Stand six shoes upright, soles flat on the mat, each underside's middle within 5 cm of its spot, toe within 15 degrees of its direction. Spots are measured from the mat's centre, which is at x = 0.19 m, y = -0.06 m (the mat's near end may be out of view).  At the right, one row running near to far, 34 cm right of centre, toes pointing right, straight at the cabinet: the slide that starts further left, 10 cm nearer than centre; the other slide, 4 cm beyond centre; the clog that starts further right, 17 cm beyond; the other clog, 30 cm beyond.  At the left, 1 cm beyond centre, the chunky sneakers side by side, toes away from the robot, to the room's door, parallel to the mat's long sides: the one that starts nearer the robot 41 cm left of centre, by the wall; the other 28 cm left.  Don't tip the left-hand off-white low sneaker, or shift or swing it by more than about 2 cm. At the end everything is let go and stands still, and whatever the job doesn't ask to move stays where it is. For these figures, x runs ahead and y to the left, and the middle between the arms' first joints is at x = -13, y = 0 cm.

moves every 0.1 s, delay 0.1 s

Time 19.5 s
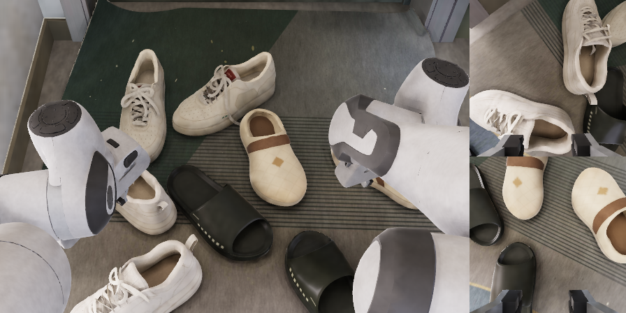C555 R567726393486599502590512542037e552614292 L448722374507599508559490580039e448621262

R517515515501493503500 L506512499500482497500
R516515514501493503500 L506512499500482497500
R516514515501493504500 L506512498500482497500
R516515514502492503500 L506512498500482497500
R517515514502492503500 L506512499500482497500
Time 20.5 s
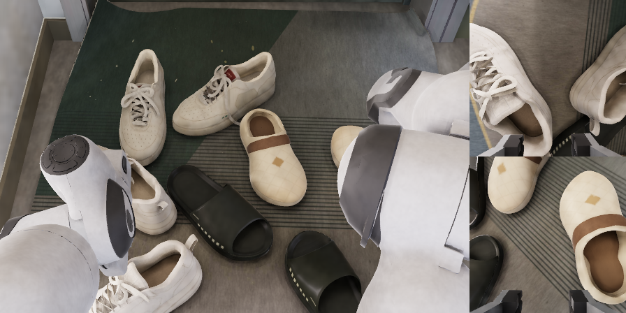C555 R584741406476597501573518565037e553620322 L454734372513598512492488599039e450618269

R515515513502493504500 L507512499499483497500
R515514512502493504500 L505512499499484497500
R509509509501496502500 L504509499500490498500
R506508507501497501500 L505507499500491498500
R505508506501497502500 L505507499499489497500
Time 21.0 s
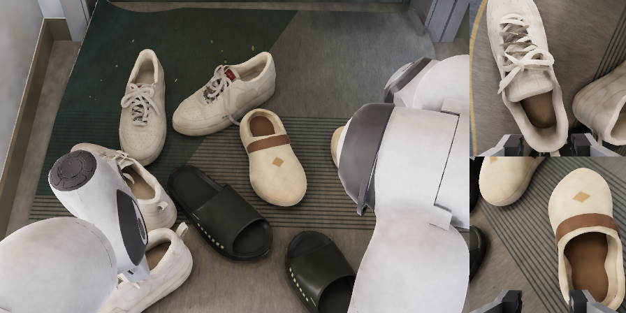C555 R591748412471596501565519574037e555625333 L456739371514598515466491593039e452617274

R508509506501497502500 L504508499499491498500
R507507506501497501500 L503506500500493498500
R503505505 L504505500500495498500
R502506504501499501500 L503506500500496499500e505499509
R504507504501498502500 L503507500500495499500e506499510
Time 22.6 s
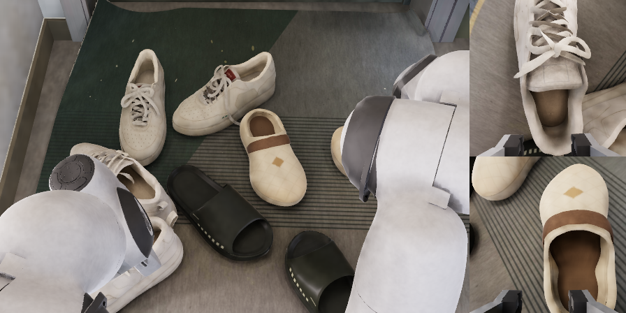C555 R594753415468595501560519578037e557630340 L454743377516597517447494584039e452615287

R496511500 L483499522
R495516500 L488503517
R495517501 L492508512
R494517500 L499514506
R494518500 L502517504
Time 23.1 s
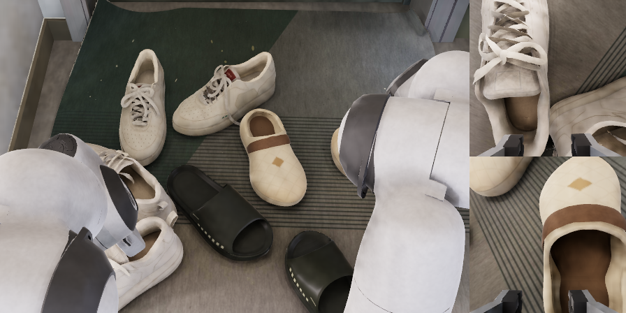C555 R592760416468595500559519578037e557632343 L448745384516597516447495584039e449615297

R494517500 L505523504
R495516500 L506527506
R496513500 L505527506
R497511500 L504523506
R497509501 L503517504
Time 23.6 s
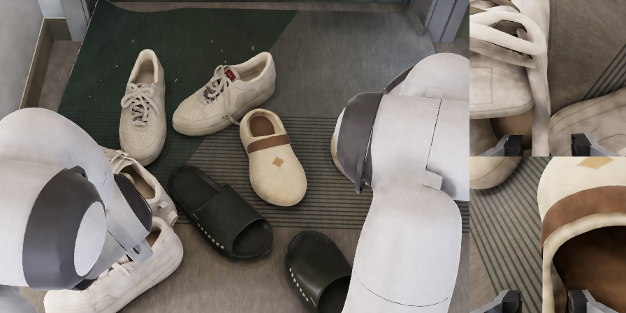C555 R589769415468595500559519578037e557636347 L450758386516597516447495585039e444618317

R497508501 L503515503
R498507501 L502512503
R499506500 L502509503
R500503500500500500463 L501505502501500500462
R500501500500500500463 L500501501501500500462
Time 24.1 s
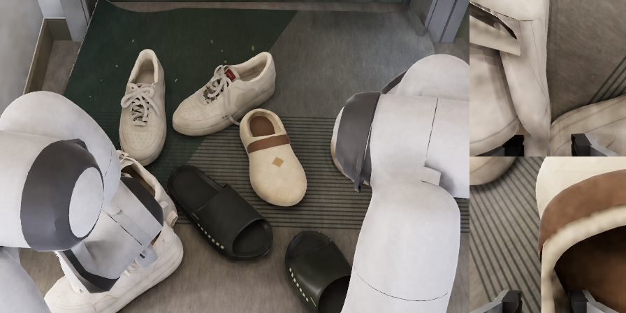C555 R588772416468595501559519578021e557638349 L451764387516597516447495585021e442621326

R500501500500499500479 L500500500500500500479
R500500501500499500494 L500500500500499500495
R500500500500500500494 L500500500500499500495
R500500500500500500495 L500500500500500500495
R500493500 L500493501
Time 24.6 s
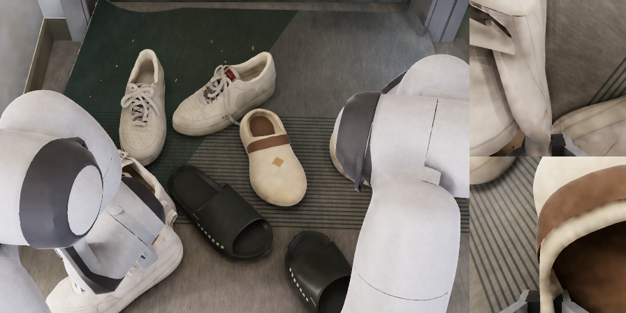C555 R588772416468595501559519579006e557637349 L451764387516597517446495584005e442620325

R500486500 L500486501
R500474500 L500474500
R500467498 L500469498
R500479498 L500481497
R499494498 L499495499
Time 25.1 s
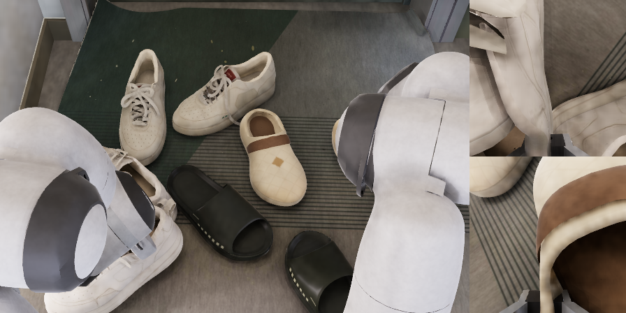C555 R588762416468595501559519579006e557633344 L452754387516597517447494585005e445617314

R500504498 L499504500
hold
R500497501 L500498501
R500497500
hold
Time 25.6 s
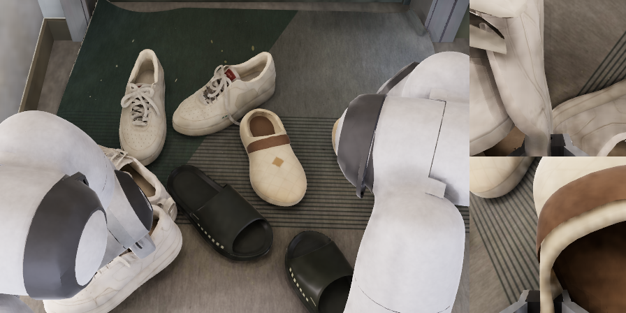C555 R588762416468595501559519579006e557633343 L451754387516597516447495585005e445616312

hold
hold
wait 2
R498496498500506500495 L500496500500505500495
R495492497500512500495 L501492499500510500495
R492492495501516500495 L500491498500514500495
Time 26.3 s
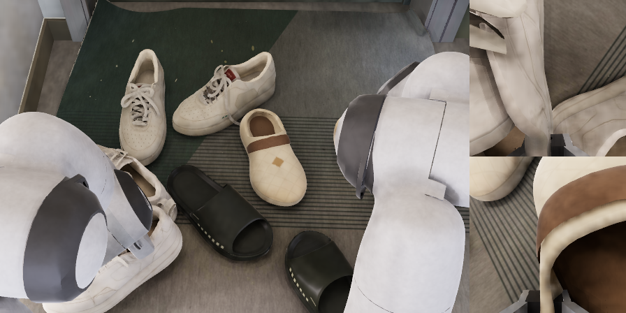C555 R588761415468595502563520575006e556632342 L452753387517597516451494587005e446616311

R491495495500518500495 L499495496500516500495
R491499495500519499495 L498498496499517500495
R491498497500519499495 L498498496499517500495
R491498498500519499495 L498498496500517500495
R492499499500519500495 L498499495500517500495
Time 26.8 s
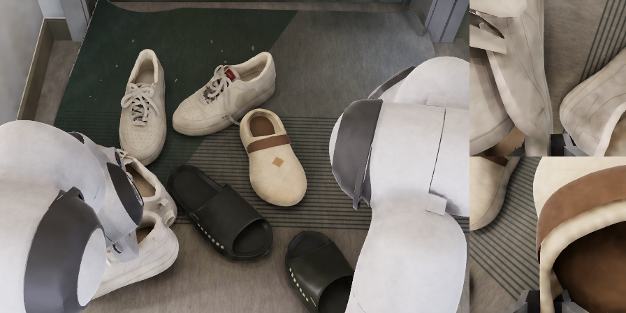C555 R583758413471595514587520546006e553627337 L452750385522597509484495599005e446615306

R492500500501519500495 L497500494500517500495
R491500500501519499495 L496498494500517500495
R492499501500519499495 L495498493500517500495
R492499502500519500495 L494500491500517500495
R494499504500519500495 L493500491500517500495
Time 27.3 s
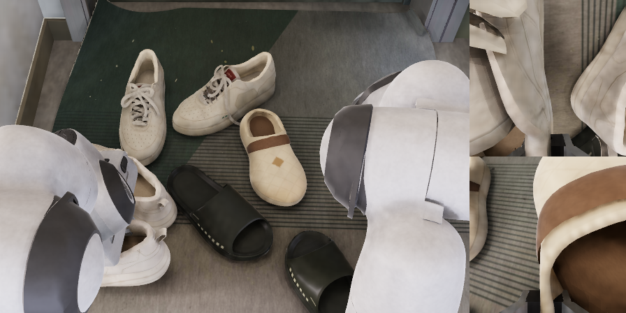C555 R579758413478595523597520512006e550626335 L451750381524597502517494598005e446615303

R494500503500519499495 L492500491500517501495
R493500504500519499495 L492499492499517501495
R494500505500519499495 L492500491499517501495
R496500505500519500495 L490500491500518500495
R497501506500520500495 L489500491500517500495
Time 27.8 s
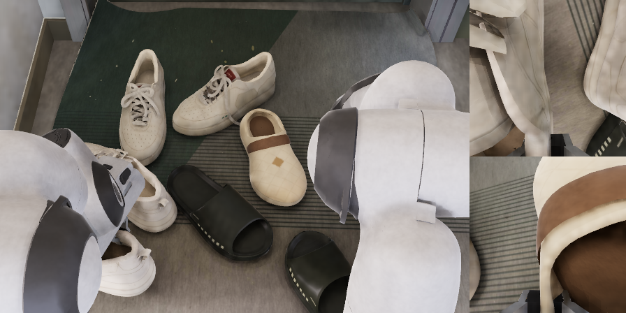C555 R576758415488595529595520476006e547626335 L447750376522597494549494587005e445614301

R497502506500519499495 L488500490500517500495
R497502508500519498495 L487500490500517501495
R498501509500519499495 L486500490500517501495
R500501509500519499495 L486500490500517501495
R501501508500519500495 L485500491500517500495
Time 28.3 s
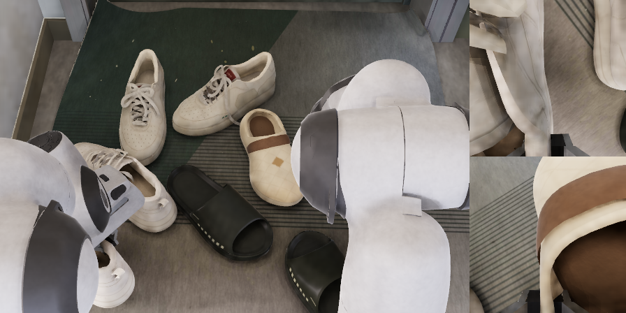C555 R574758418498595532582519446006e543627338 L442750371520597488572494569005e445614299

R501501509500519499495 L484500491500517500495
R502502509500519499495 L482500491499517501495
R503502509499519499495 L482501492500517501495
R504503509499519499495 L481502492500518501495
R505502509500519499495 L480502492500518500495
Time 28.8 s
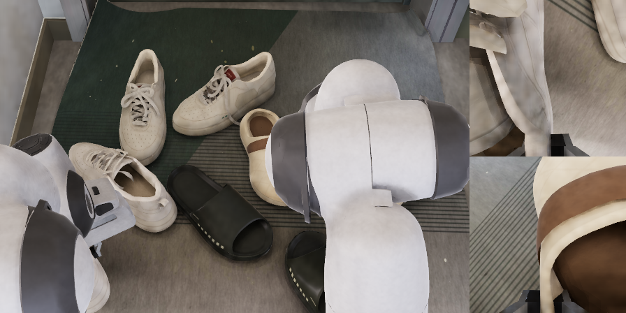C555 R576758422511595530554519418006e534631341 L433751366514597481592494538005e444614297

R505503509500519499495 L479503492500517501495
R506504509499519499495 L479503493500517500495
R507506509499519499495 L479506494500517501495
R508507509500519499495 L478509495500517501495
R510511507500518499495 L478513496500516501495
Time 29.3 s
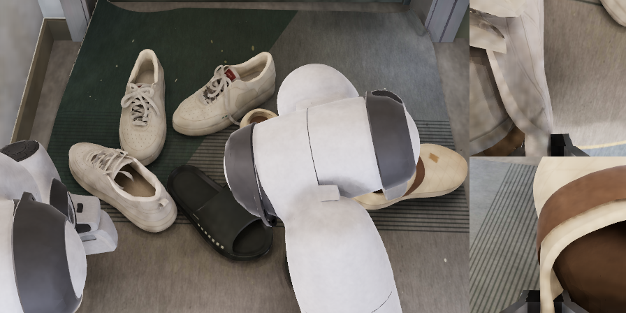C555 R578761426521595524521520404006e523638346 L423753362507597478600495506005e441614299

R509512507499516500495 L480515497500514500495
R505509505499511500495 L487511499500509500495
R503509504500506499495 L493510501500504500495
R502511502500503499495 L497509502
R503513502500503500495 L496511501501502501495
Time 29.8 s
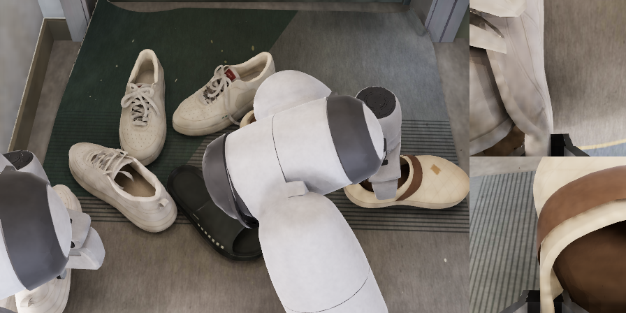C555 R581765427525595519504519402006e518644350 L418758360504597477600494492005e438615305

R503511503 L496509501
R502508503501502500495 L497506501
R501508501 L498506500
R500509501 L499507501
R500509502 L499508501
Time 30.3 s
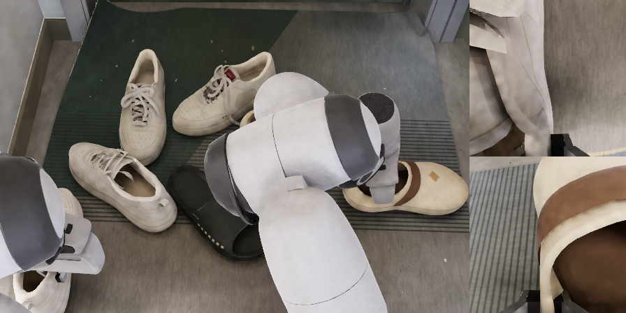C555 R581770428525595519501519402006e518647352 L417762360503597477599494490005e435616310

R502507502 L499506502
R502504501500500499525 L498503501500501500525
R501502501500500499525 L498502501500501500525
R500501501500500499520 L499502501500500500521
L500502500
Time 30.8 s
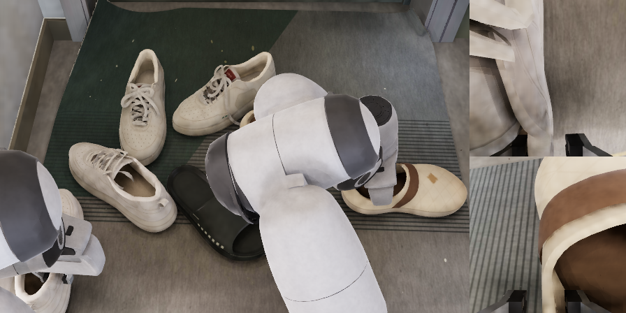C555 R581771428526595519501519402031e518649354 L417763360503597478599495490031e434616312

L500502500
hold
hold
hold
hold
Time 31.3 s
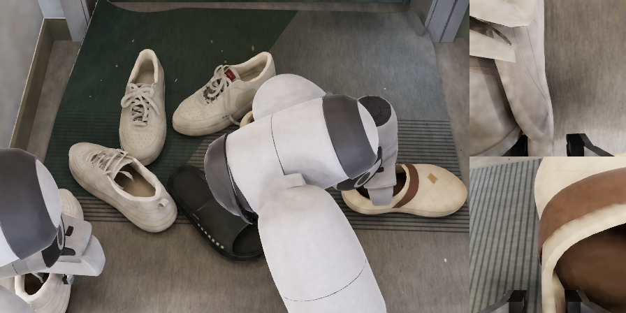C555 R582772428526595519501519402030e517648353 L416764360503597477599495490031e435616311

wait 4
R496487497 L499489503
R493473495 L499479505
R484466495497495501508 L501470508
R481469497495491501508 L504471509500498499500
R482482504493488499506 L507475513500496499508
R482491508491485499500 L508477515500496499508
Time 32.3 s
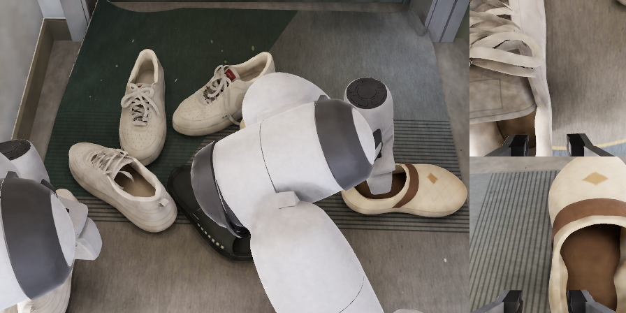C555 R575759428525595517511515402036e514642345 L417753364503598478600495492032e439614302

R482496511491485499500 L512483517500494499505
R484495513491485500500 L514488519501492499500
R483496512491484500500 L515493520501492499500
R483496512491484500500 L516495520501491498500
R483497512492484500500 L516496520501491498500
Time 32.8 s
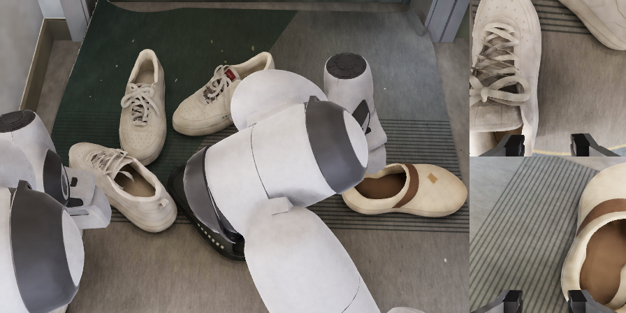C555 R565756434523597508543497410036e512642344 L423745375507598481600494507037e441614301

R483497511492484501500 L516496521501491498500
R483497512492484502500 L516496521500491499500
R483497513492484502500 L517496521500491498500
R482497513492484502500 L517497521501491498500
R482498512492484502500 L516497520501491498500
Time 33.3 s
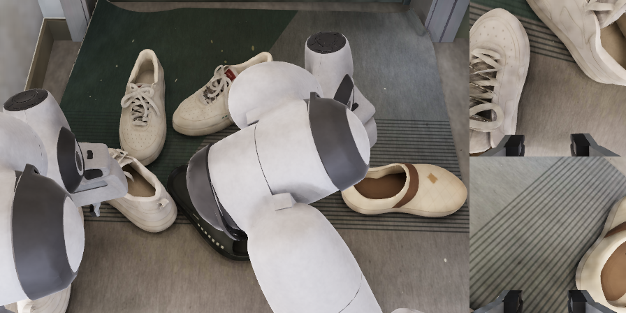C555 R556755440520598501566487426036e513642345 L430744385512598484597492523037e440615306

R483498512492483502500 L516498520500491499500
R484497513492483502500 L516498521500491498500
R483497513492484503500 L517498521500491498500
R482498513492484503500 L516498521500491498500
R483498513492484504500 L517498521500491498500
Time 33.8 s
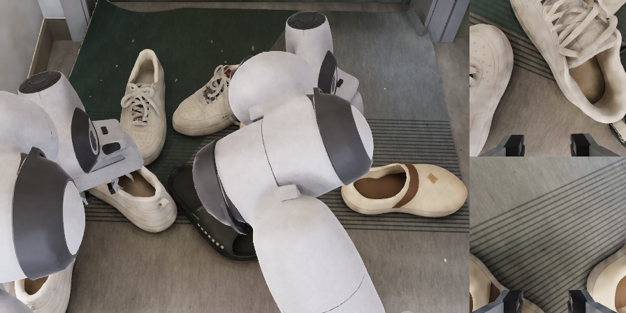C555 R546753446518598493586480453036e515645349 L438743396517598487591490539037e439616313

R483498513493484504500 L517499521501491498500
R483497513493484504500 L516499520501491498500
R482498513493484504500 L516499520500491498500
R482499513492484505500 L516499521499491497500
R485499513493485505500 L516500519499492498500
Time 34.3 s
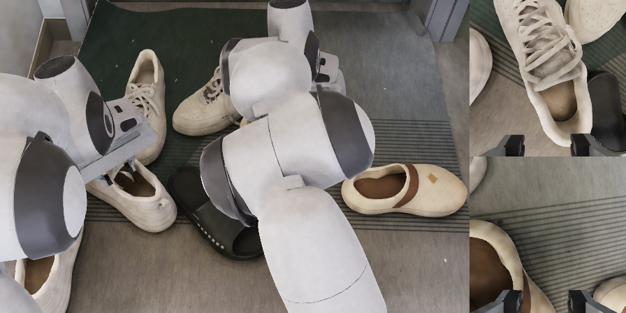C555 R537753452516598485597482484036e517649353 L446742407522597491583487555037e439618319

R491498508496491503500 L510500511500496498500
R491498506497492502500 L508500509500496499500
R490499505496490503500 L508501509500495499500
R490499508496491503500 L509502510500496499500
R494500507497494503500 L508501507
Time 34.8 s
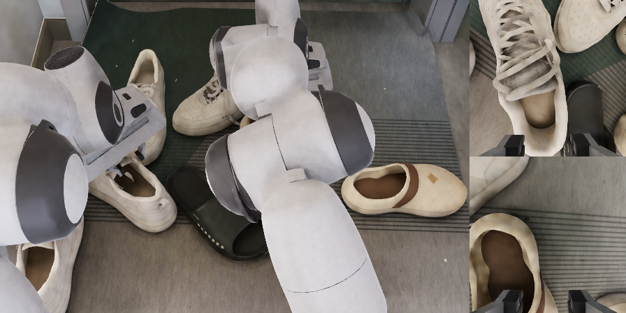C555 R531752457514597479599487506036e518654357 L451743414525597493576485563037e438620324

R495501504497495502500 L505500505500498499500
R495501502497495502500 L505501505500497499500
R495502503498495502500 L506503505
R496502503498495503500 L506503505500498499500
R497501502498496502500 L506501505
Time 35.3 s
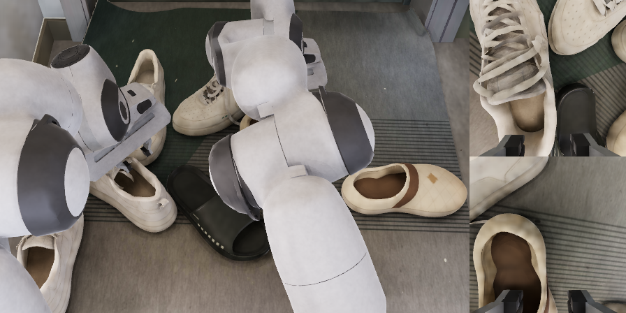C555 R528754458513596476598490515036e519657360 L453744416526596493573485566037e438621327

R498500502 L503500503
R499499501
hold
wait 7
R500508499 L502507501500499500500
R501515498 L504514502500498500500
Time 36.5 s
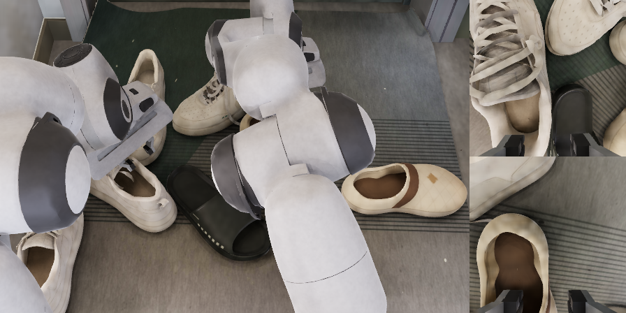C555 R528754459513596475598491517036e520658360 L454745417526596494573484567037e438622329

R503525496 L507525502
R503529495 L508529502500498500500
R503526495 L508526501
R503522496 L507521501
R502517496 L506516501
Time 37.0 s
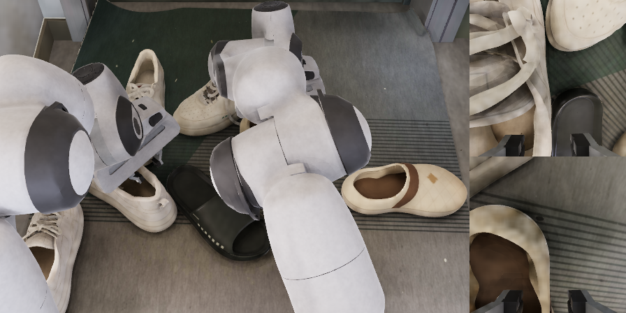C555 R529766456513596475598491517036e519661362 L457757417526596494571485568037e437626336

R502516497 L505515501
R501512498 L504512501
R501509499 L503509501
R501504499501501501464 L502504501500500499463
R500502500501501501464 L501502502500500499463
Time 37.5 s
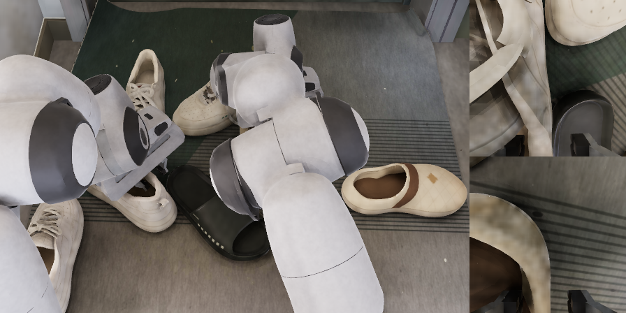C555 R530772455513596475598491517028e519663363 L459763417526596494571485569029e437629340

R500501500500500500479 L501500502500500500479
R499500500500500500495 L501500501500500500495
R500500500500500500495 L501500501500500500495
R500500500500500500495 L501500501500500500495
R500493500 L501493501
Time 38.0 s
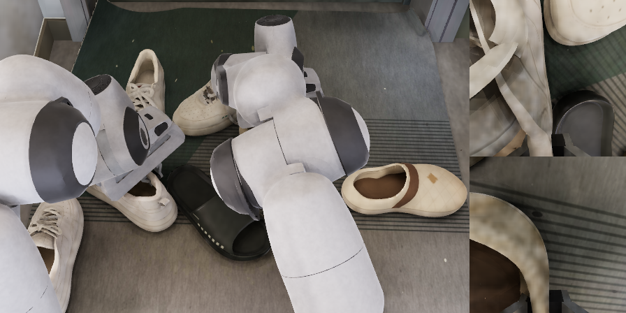C555 R530772454512596476598492516006e519663363 L459763417527596494571484568005e437629340

R500486500 L500486500
R500474500 L500474500
R501469499 L499468500
R501481498 L500480499
R501495498 L499494499
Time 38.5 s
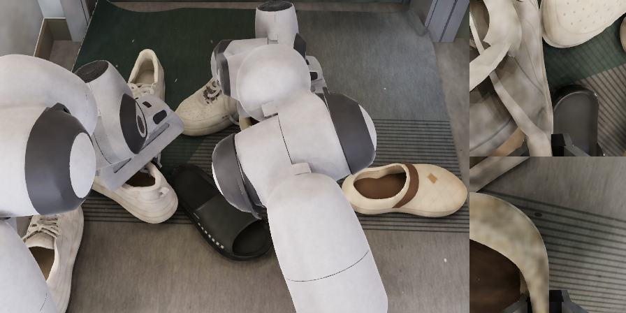C555 R530762455511596476598492516006e520658361 L459753418527596494571484568005e438625335

R501504499 L499504499
hold
L500497501
L500497501
hold
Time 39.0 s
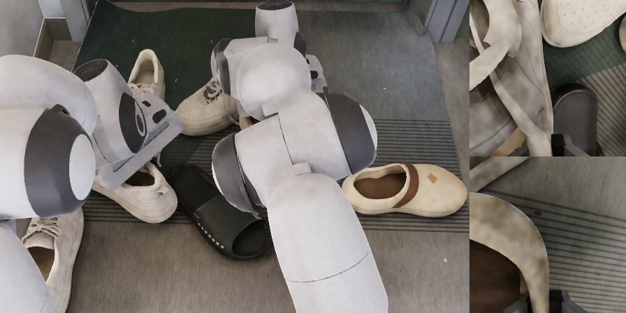C555 R530762455512596476598492516006e520658360 L459753417527596494571484568005e438625334

hold
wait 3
R502487500500499500495 L500497493500503500495
R503473501500498500495 L499493487500506500495
R510464503500494500495 L498491482500507500495
R516468505500490500495 L497492482500508500495
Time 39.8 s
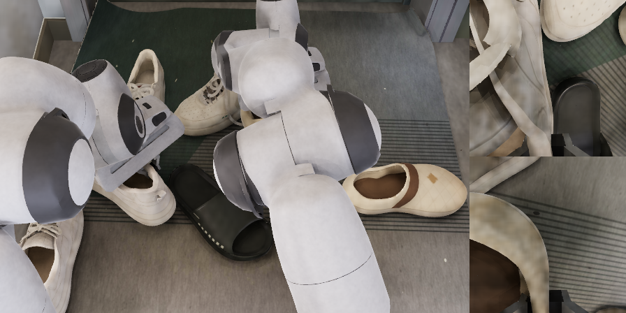C555 R532752456513596476597492521006e521654359 L459751413526596492576484563005e438623331

R514483504500492500495 L499497487500506500495
R517489506500489500495 L499498484500507500495
R522489509500484500495 L498498479501510499495
R528490510500482500495 L496498473500512500495
R529494509500482501495 L495498474500512500495
